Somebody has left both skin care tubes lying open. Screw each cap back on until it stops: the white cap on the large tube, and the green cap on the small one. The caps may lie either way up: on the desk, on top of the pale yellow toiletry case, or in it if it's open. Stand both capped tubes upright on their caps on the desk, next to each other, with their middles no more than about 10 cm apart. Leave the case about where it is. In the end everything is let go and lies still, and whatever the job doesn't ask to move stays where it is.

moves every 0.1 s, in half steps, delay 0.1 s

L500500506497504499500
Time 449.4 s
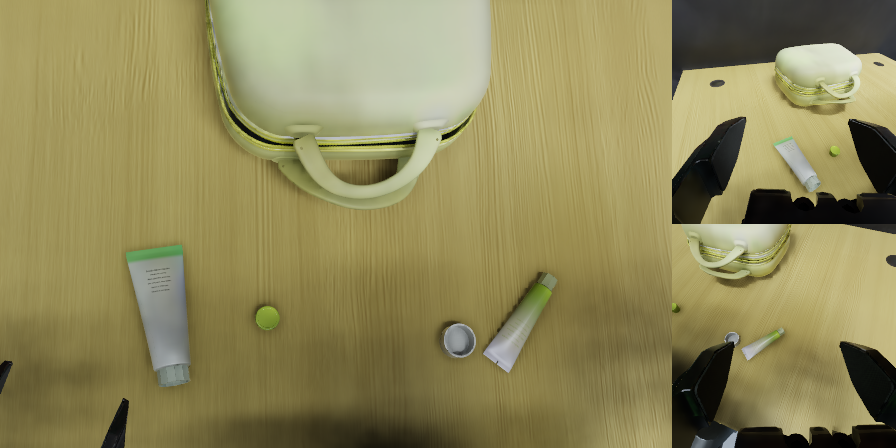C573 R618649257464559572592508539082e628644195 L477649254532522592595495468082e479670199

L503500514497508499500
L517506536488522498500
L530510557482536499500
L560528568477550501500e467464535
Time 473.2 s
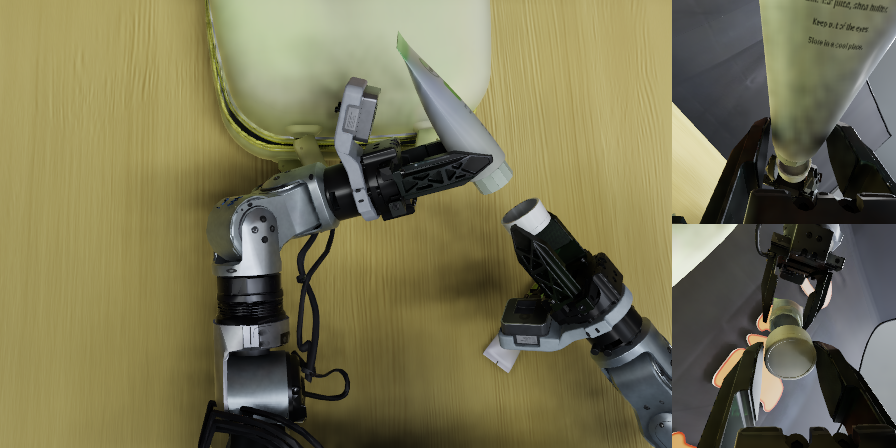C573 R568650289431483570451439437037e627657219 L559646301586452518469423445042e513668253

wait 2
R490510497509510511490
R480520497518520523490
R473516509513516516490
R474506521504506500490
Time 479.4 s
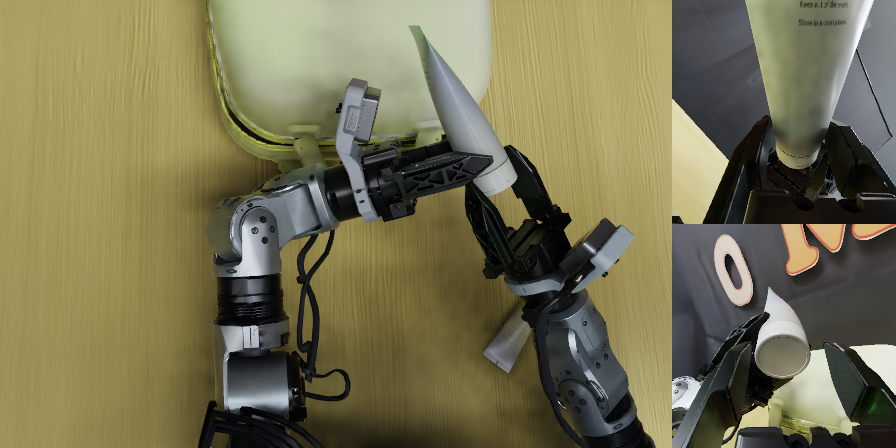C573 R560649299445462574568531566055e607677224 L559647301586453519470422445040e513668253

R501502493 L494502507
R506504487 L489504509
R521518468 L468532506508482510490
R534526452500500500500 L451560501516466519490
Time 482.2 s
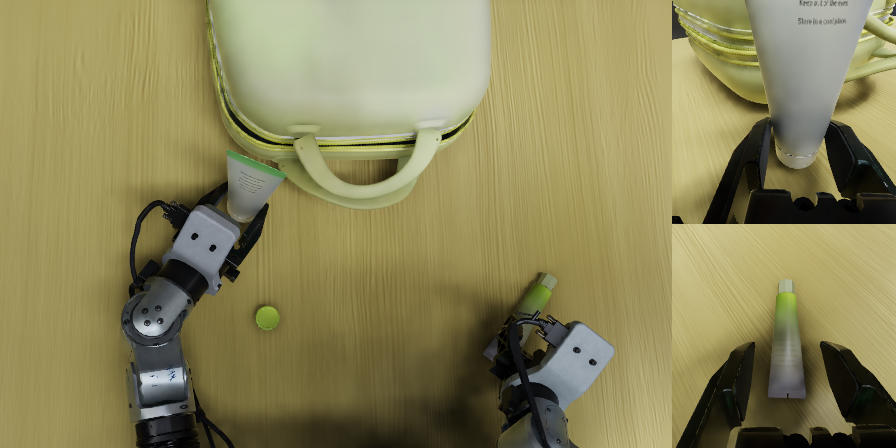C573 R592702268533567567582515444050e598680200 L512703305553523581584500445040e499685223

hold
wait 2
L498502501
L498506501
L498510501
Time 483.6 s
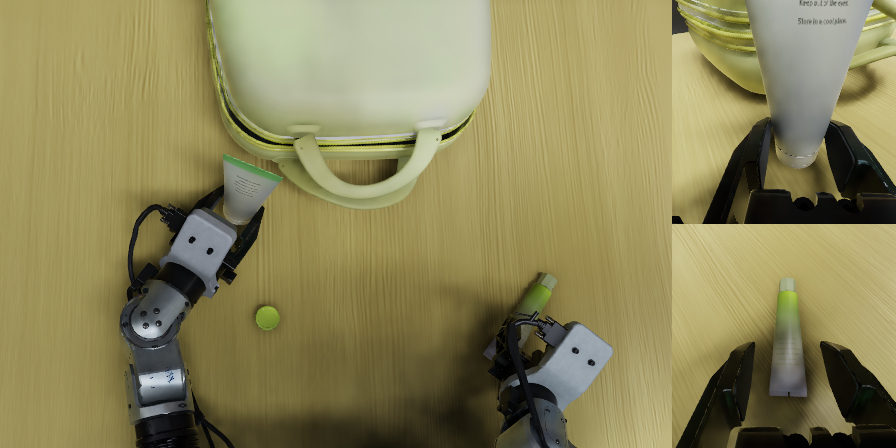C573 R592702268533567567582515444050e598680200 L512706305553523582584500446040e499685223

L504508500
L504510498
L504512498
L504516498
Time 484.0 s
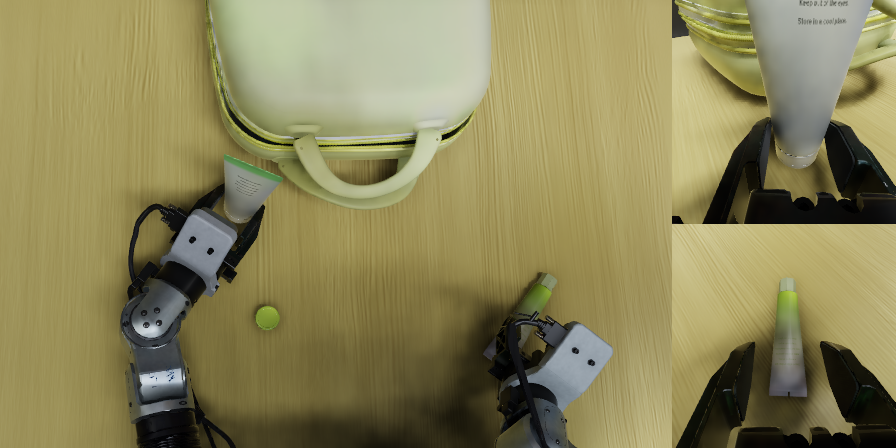C573 R592702268533567567582515444050e598680200 L512706306553522582584501446040e499684224

L501516497
L500500500500500500490
hold
hold
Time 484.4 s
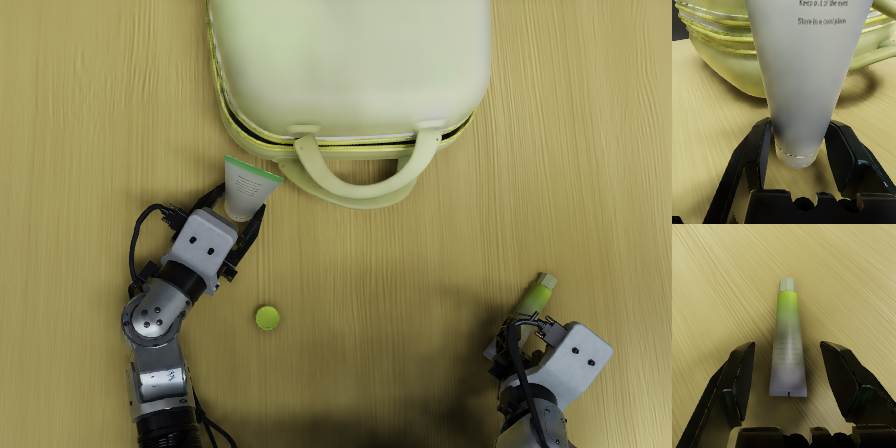C573 R592702268533567567582515444050e598680200 L512706306553521582584502445040e499684224

hold
hold
L500502500500500500529
L500502500500500500529
L500502500500500500523
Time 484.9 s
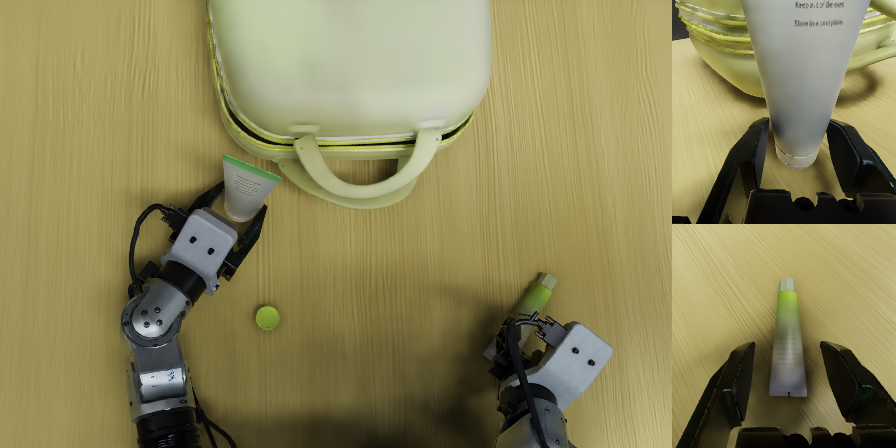C573 R592702268533567567582515444050e598680200 L512706306553521582584502445063e499684224

L500504500500500500505
hold
hold
hold
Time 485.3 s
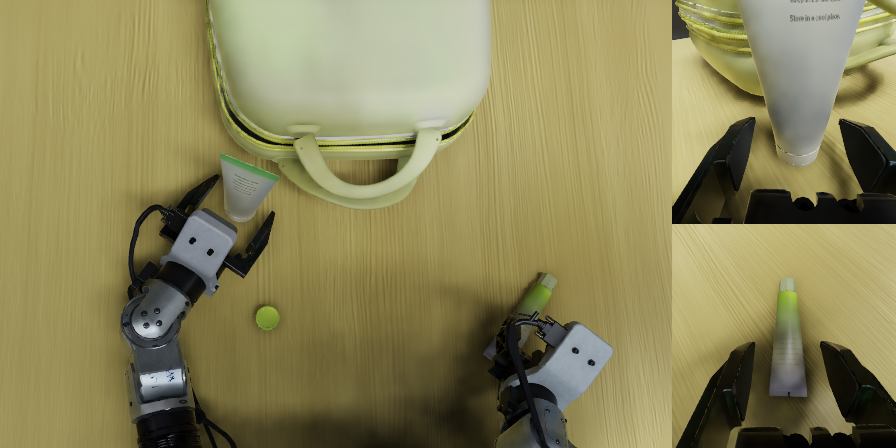C573 R592702268533567567582515444050e598680200 L512706306553521582584502446067e499685224

L498496494
L494494490
L479484465
L463478446
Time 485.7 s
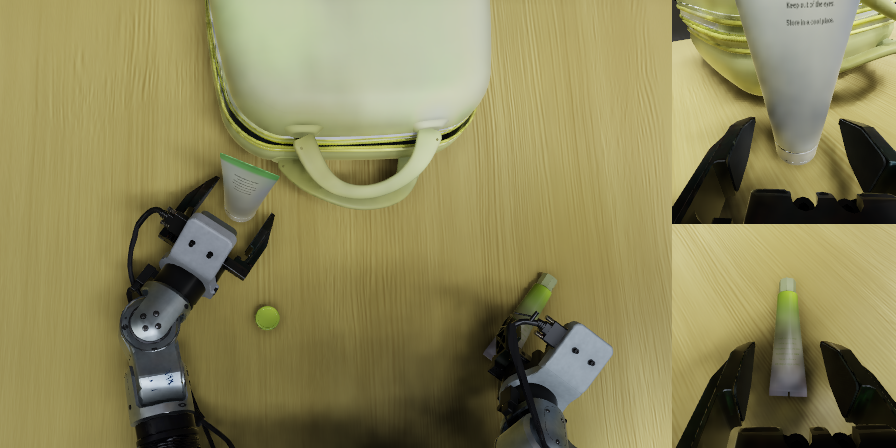C573 R592702268533567567582515444050e598680200 L510706303553522582584503445067e498684220

L468458431496512510500
L480446428490524523500
L502452436482540542500
L519464445476550553500
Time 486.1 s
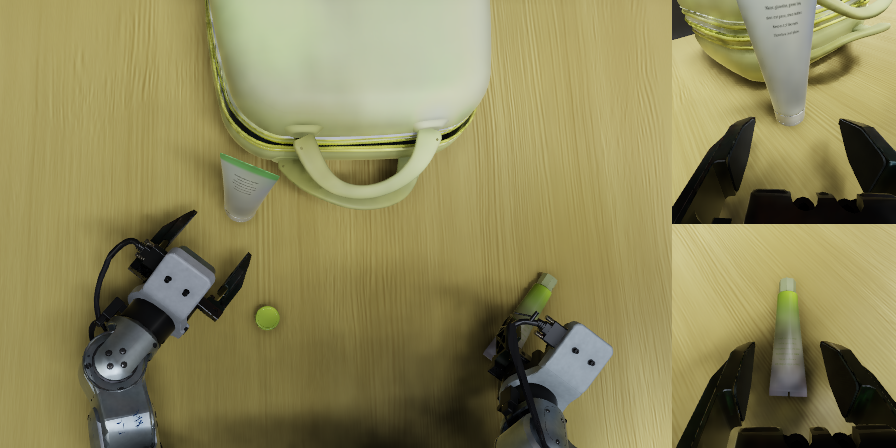C573 R592702268533567567582515444050e598680200 L505700292557532575577510437067e491682213

L527480450472556559500
L527492450469556562500
L524498452469554562492
L521502451468552565492
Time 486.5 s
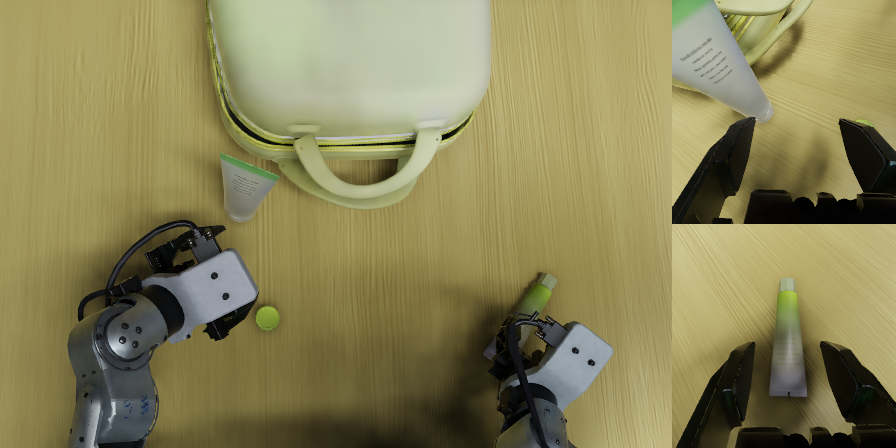C573 R592702268533567567582515444050e598680200 L511693284560568543539522410064e479670220

L520506453467550563490
L516510455469548562493
L511518457469546558491
L507524458469542558494
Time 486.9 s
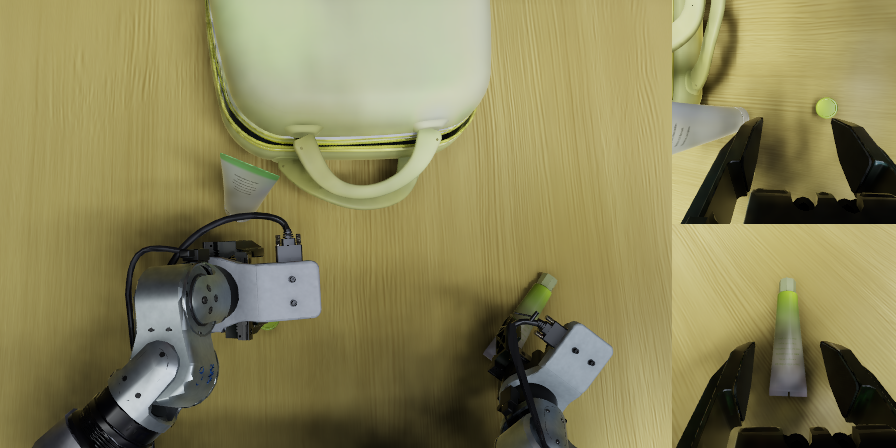C573 R592702268533567567582515444050e598680200 L517692278539591514499515401051e476660234

L504530466475534549494
L500534474480526541500e522470549
L495532483486512525500e511476526
L494526490492502512500
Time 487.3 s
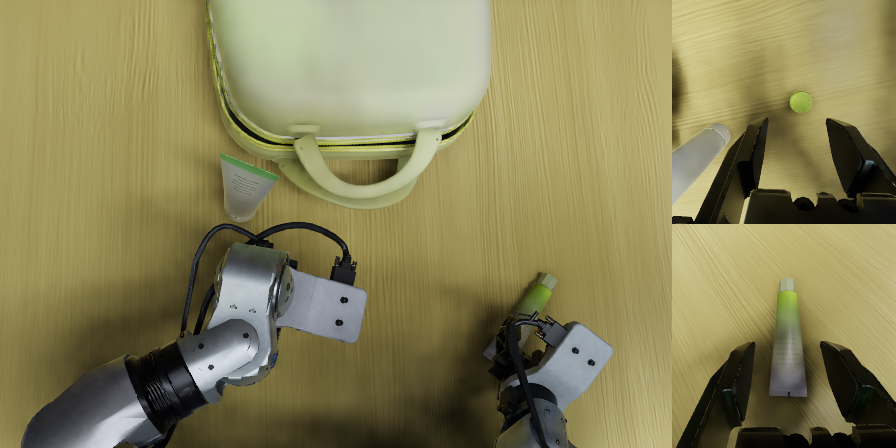C573 R592702268533567567582515444050e598680200 L519695274516599499476503403046e480655243

L493518494494496502500
L494506502
L497500503
L497498503
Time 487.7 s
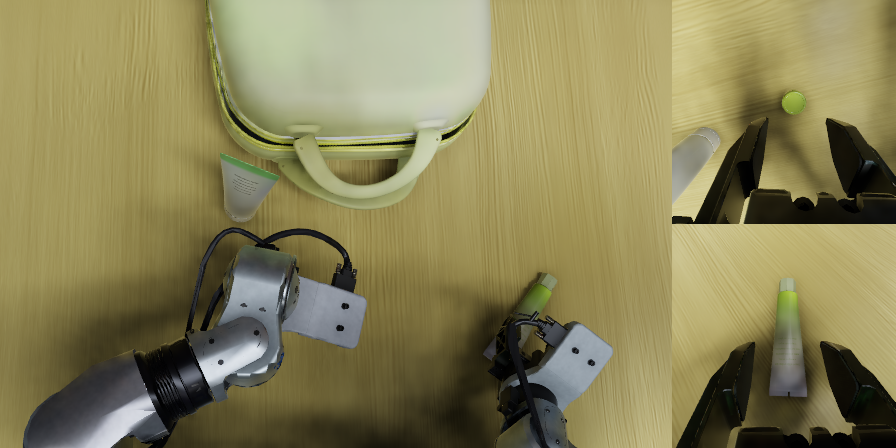C573 R592702268533567567582515444050e598680200 L518698273515599496476500403046e480654244

L498498505
L498498505
L498498505
L498498505
L499498503
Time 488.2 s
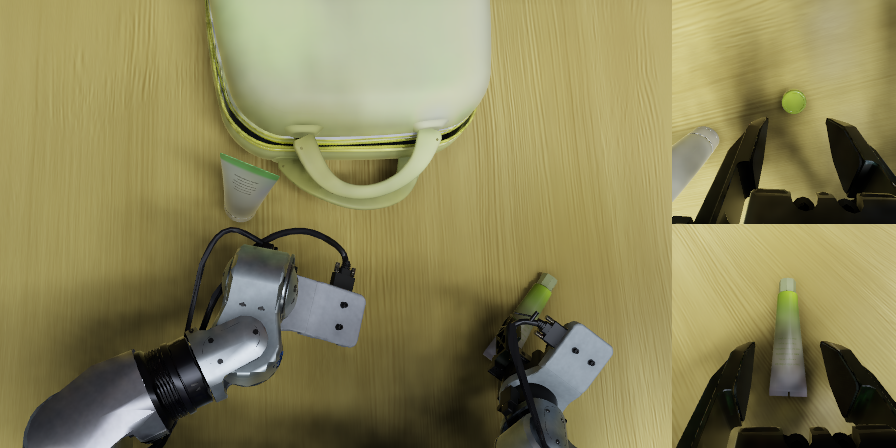C573 R592702268533567567582515444050e598680200 L518698273515599496478499403046e480654244

hold
hold
hold
R505506507 L500508500
R508512514500502500500 L500518500
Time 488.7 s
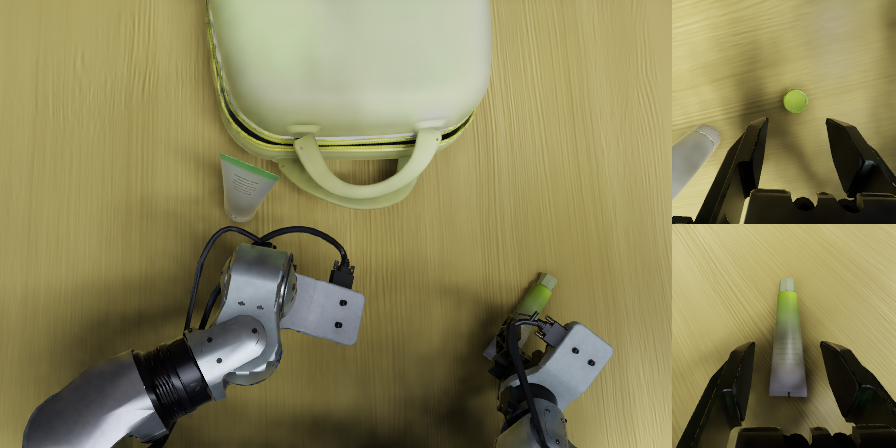C573 R591702268533567567582515445050e598680201 L518698274515599497478500402046e480654243

R519530531 L499544498
R528544543499504498500 L501564497
R529544540 L504564498e506516500
R526538533 L503552503e508508503
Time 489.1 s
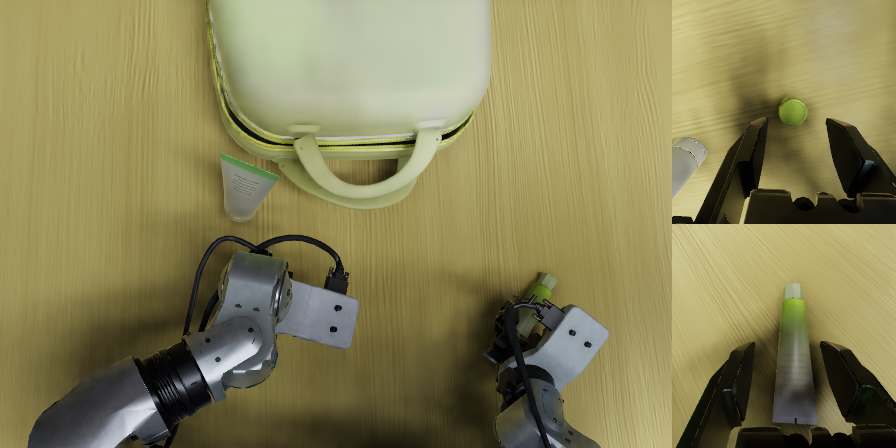C573 R593707274533567567582516444050e599681203 L518705273516599496479499402046e480657243

R520524522 L503534497
R517514515 L502524495
R511506506502502499460 L502512495498502501460
R509502505502502499460 L502508495498502501460
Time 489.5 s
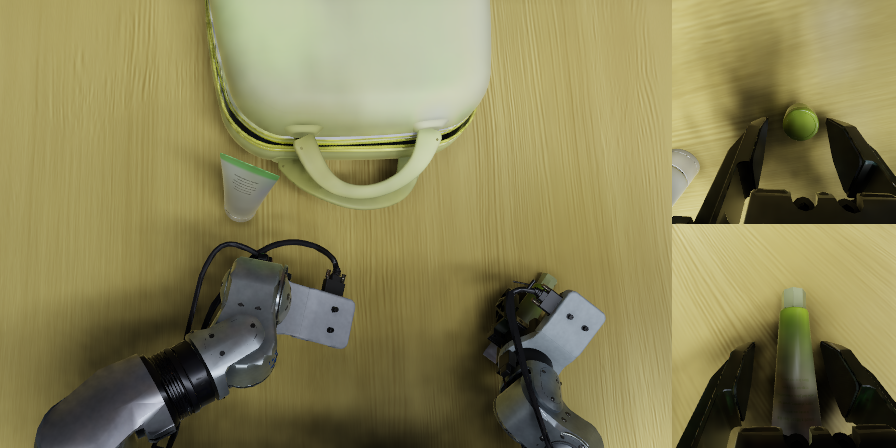C573 R596711277533567566581515444035e599681206 L518711274515599497479501402030e481658243

R508500503501502497465 L502504495498502501470
R505500502499502498473 L501504497498500501475
R505498502499502498473 L501504497498500501475
R505498502500502500473 L501504497498500501475
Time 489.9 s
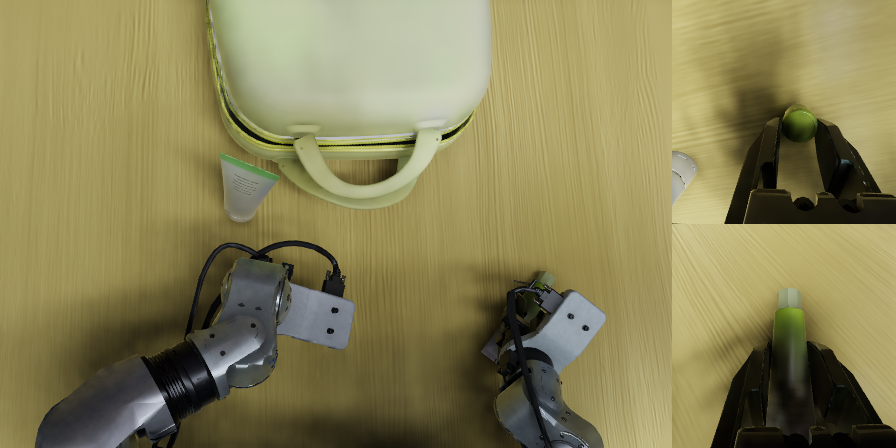C573 R596711278533567566581515444028e599681206 L518711273515599497479500402025e481658243

R503492501 L501498497
R499486498 L501494497
R484460498508488493490 L503476497
R471436499514478488490 L504458498500500496490
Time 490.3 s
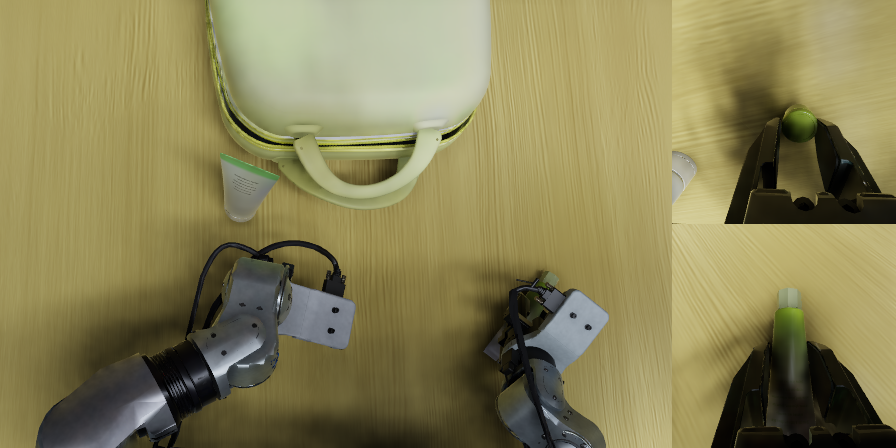C573 R596709277534566567582515444028e600681206 L519710273514599496478500402025e481657243

R456426503528456473490 L510434498497484477490
R449426508538440465490 L518420497495470457490
R444430512544430459490 L529416497492462443490
R441430513546428460490 L533414502494458438490
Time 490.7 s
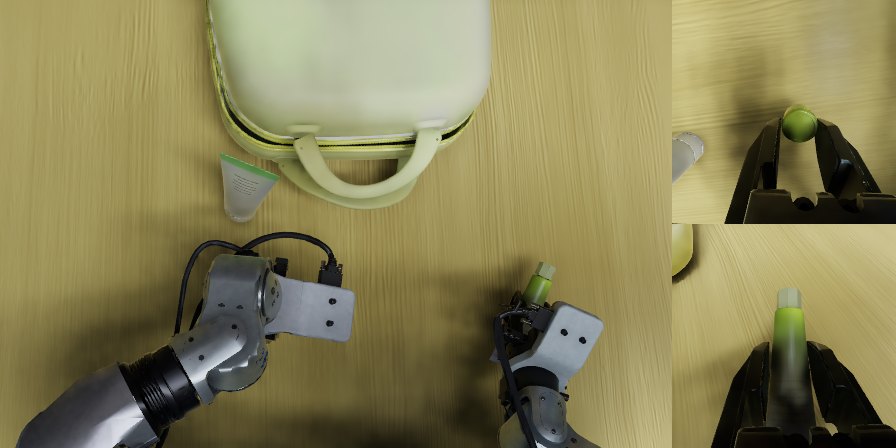C573 R590697278521546586597503475028e608677203 L520699272534594496493498400025e477656239

R440436511546428460490 L535416505496456437490
R441438509547428462490 L530418505496456437490
R441440509546428460490 L528420506496456437490
R445444507545428458490 L529420508498456436490
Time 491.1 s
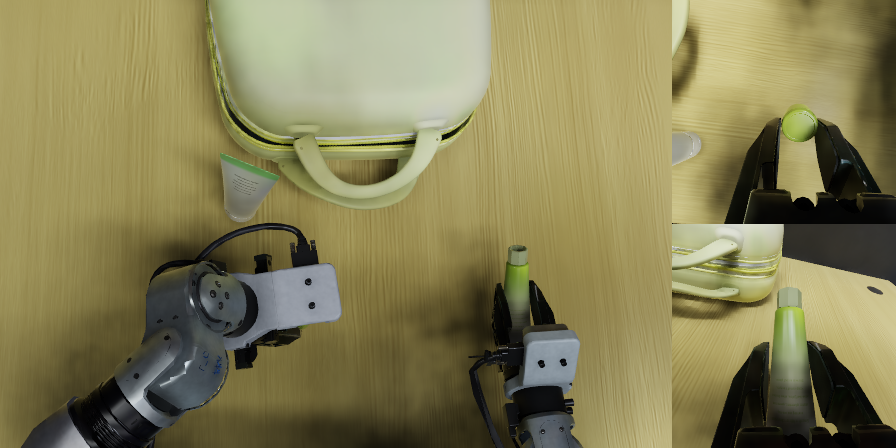C573 R582688280491522597598482513028e617670203 L525689271563578504516492402025e475658232

R445446507548428459490e533464523 L529422508498456436490
R448448506546428460490e527470530 L526424507497456439490
R451450507547430457490 L521430504495456439490e531558470
R453450506547430457490 L520436503494458442490e543560472
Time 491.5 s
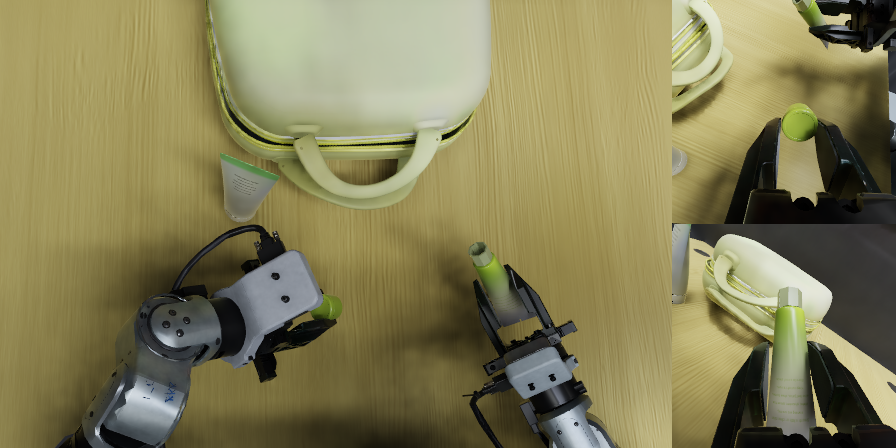C573 R571679282446502584571447547028e624662210 L531676272586544526540476411025e480670225

R454454504547430457490 L524442501491458441490
R458458504545432458490 L526444500491460441490
R462462502545432456490 L530456501491462445490
R463466500543432457490 L533464502491466452490e570542461
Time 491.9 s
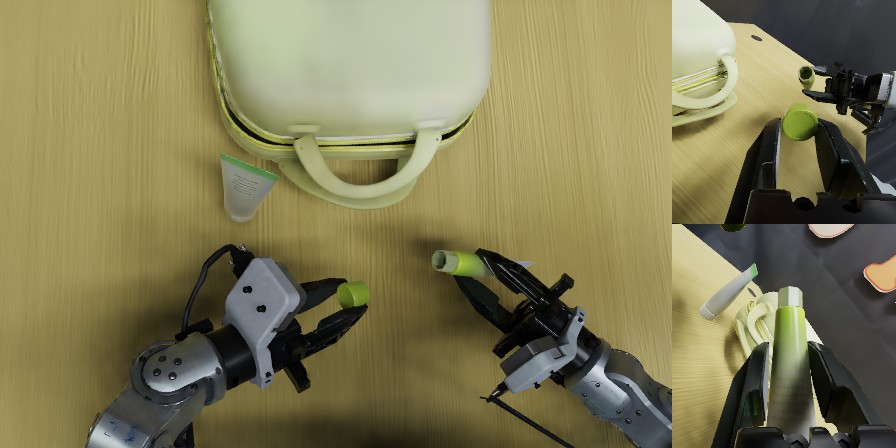C573 R563671283418499557536422551028e626658221 L535667274587515547549457424025e490681222

R469474498538440461490 L533480502494480470490e531518466
R471480499531450466490 L532484504500492485490
R482488499518472480490 L529488501501502493490
R491490499508490493490 L521496498
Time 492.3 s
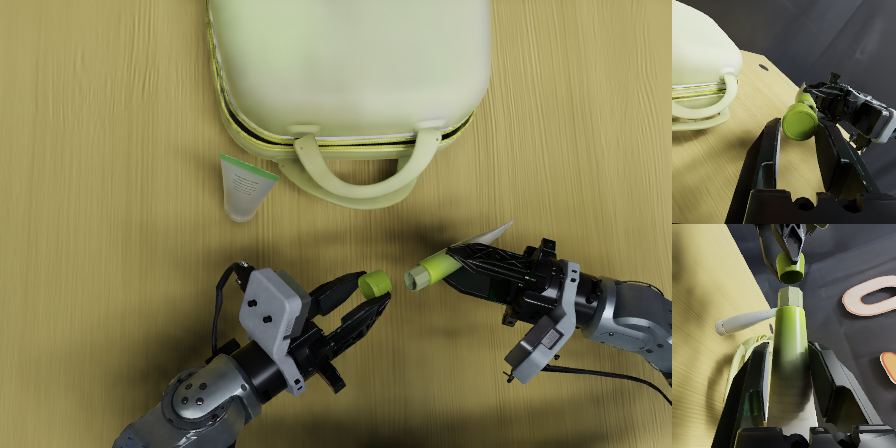C573 R555666282403512522496407536028e623655234 L539663276581502559551447432025e498685218

R499492503 L515500494e491498495
R500486506 L512500493e491498493
R502486510 L510500494
R504486509 L510498494
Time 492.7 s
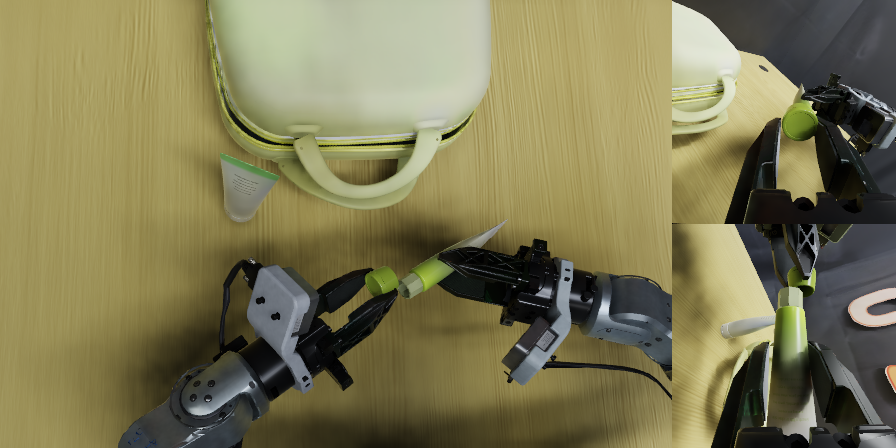C573 R554667281403513521495407536028e623655235 L540663276581503559551447432025e498685218

R504486509 L508500493
R504486509 L508500493
R504486509 L506500493
R503488507 L505500496
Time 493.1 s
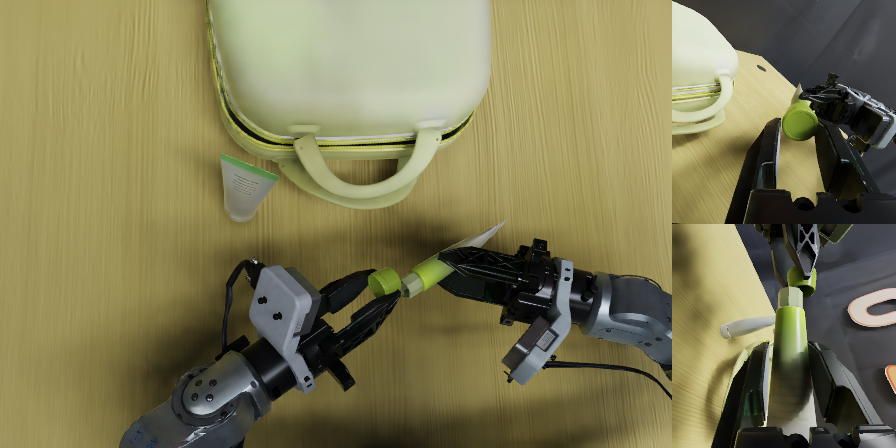C573 R554666281403513521495407536028e623655235 L541663275582502558550447432025e498685218

R502490506 L503500497
R502496504
hold
hold
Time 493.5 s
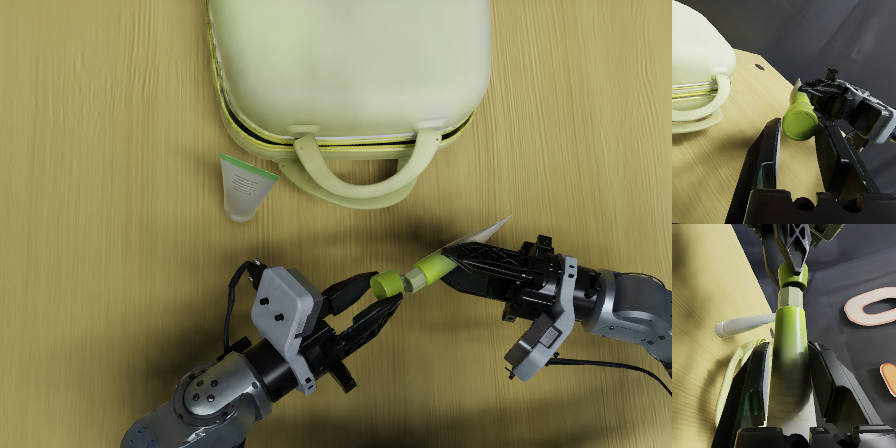C573 R555665282403512522496406535028e623655235 L541663275582502557549446431025e498685217

hold
L503500490501496502490
L503500481499494503490
L506500487
L506500500
L510504509
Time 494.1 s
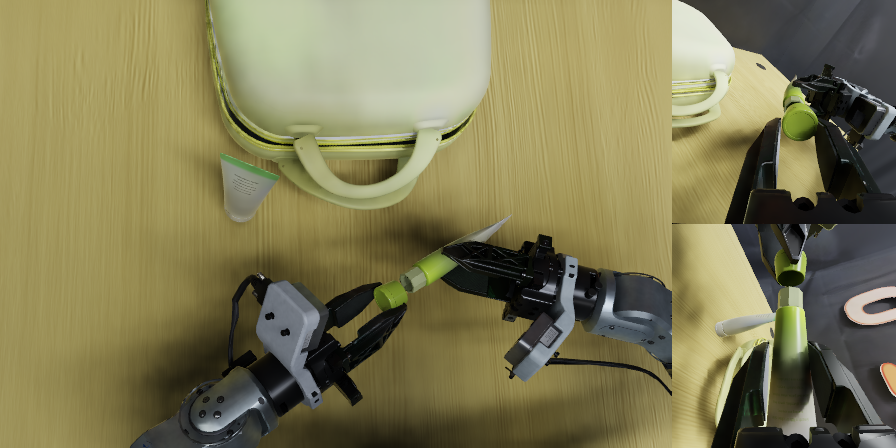C573 R555665282403512522496406535028e623655235 L542663273581503559551446433025e499685216

L514506514e504500505
L516508517e505502507
L519508516
L522506513
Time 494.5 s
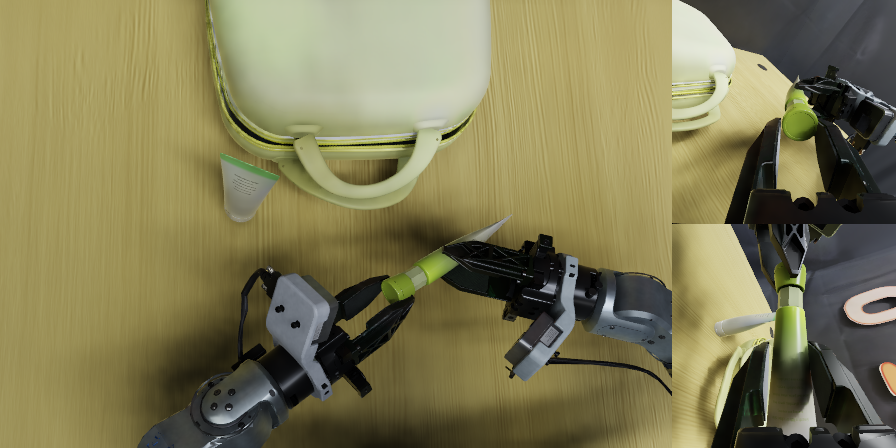C573 R555665282403512522497406535028e623655235 L545664275580503560552446433025e500686217

L520506513
L518506512
L519504510
R497498493497496499490 L517504504519510510490
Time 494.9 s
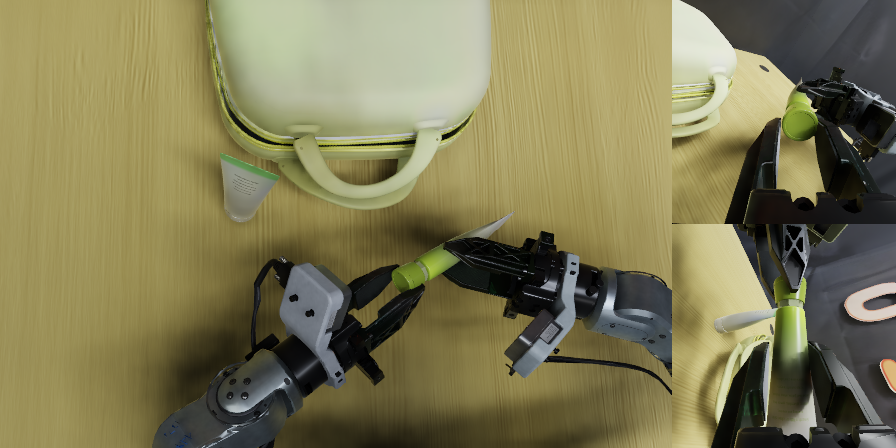C573 R556666284404513525497407535028e623654235 L547665278579504561553447434025e501686218

R493496488495492498490 L514502498539520517490
R490496485490490497490 L511500495551526520490
R490496485490490497490 L511500495552526522490
R490496485491492499490 L511498495552528522490
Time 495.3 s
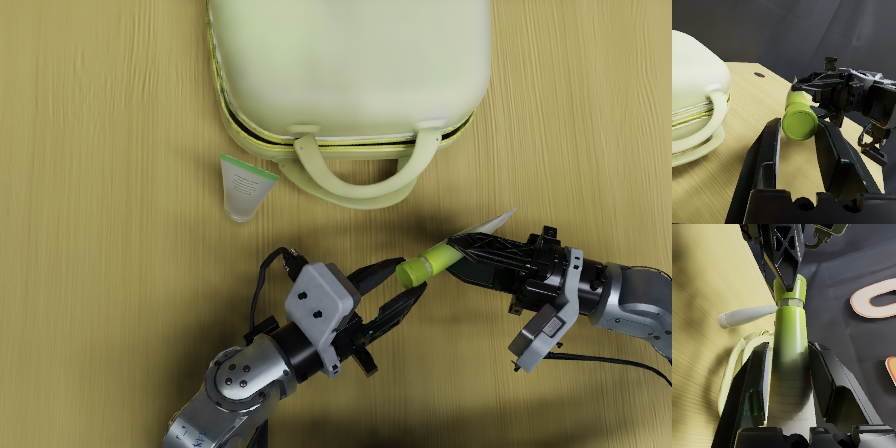C573 R556666284405518524493408539028e623653236 L547665279585498552550472418025e497684218

R489498483491492499490 L510498494552528522490
R487496484491490499490 L510498494554528521490
R486494482491490499490 L510496492556528521490
R486494482491490499490 L511496491556530521490
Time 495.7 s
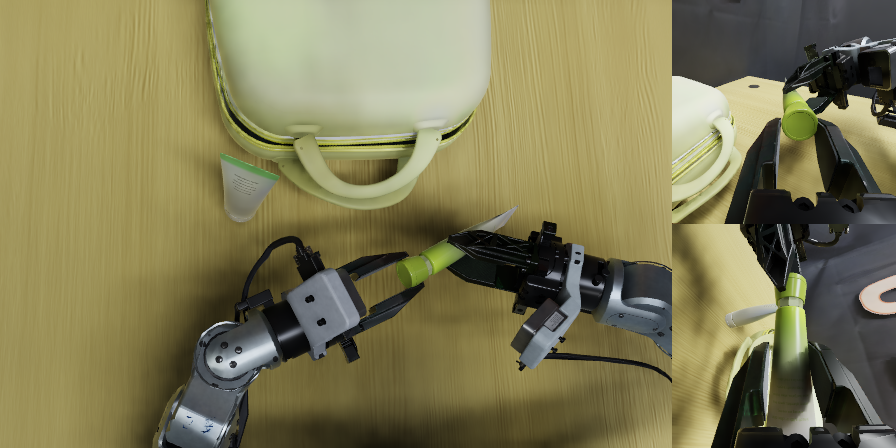C573 R557666285405521524491410543028e623652236 L547665280591497541541501409025e493682220

R486496482491490499490 L511496489554530521490
R486496482491490499490 L511498489555530523490
R489496483491490499490 L510498487555530523490
R490496485493490499490 L512498487557532522490
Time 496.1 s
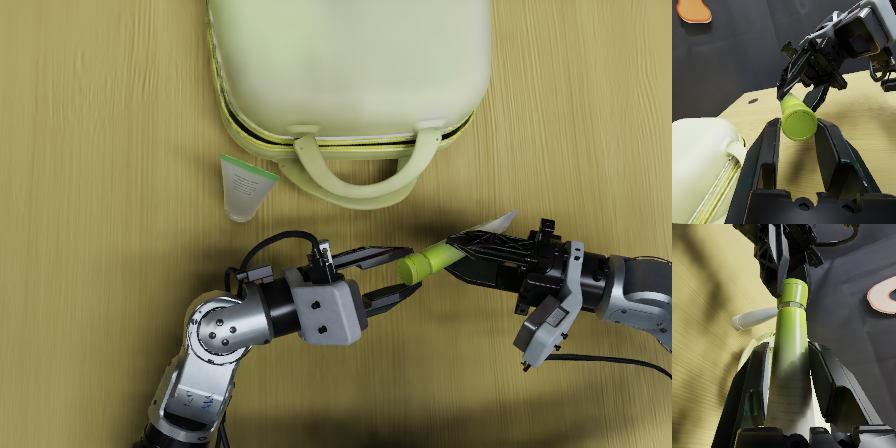C573 R556666284405524521488413547028e623651237 L548665280596499527526534410025e491680225

R490498485492490497490 L511498485557532522490
R490498487492492497490 L511500485557532524490
R490500487490492497490 L510502483555532525490
R489500489490492497490 L510502483557532524490
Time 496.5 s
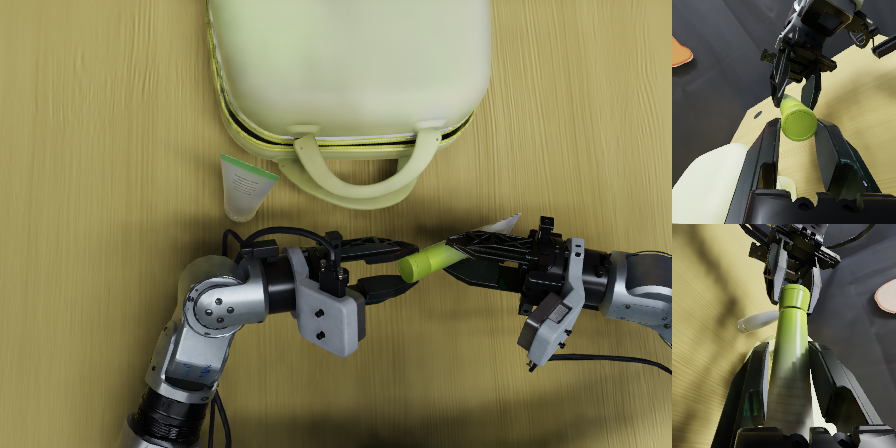C573 R556665284405527518485416551028e623650237 L548664281599506514506566425025e491679231

R500500500500500500490 L500500500500500500490
R500500500500500500490 L500500500500500500490
L502496499
R496494502 L502492499510506503490
